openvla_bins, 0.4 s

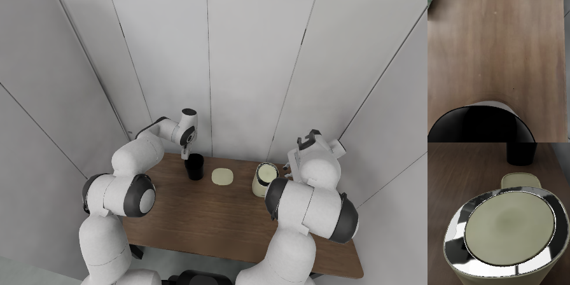R 383 153 1001, -63 49 60, 8 -72 69, 31. L -146 46 1094, -11 68 73, 12 -72 69, 53. Camera 1019, -1 -69 -73

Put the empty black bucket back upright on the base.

128 128 128 128 128 128 99 138 139 151 125 131 121 184
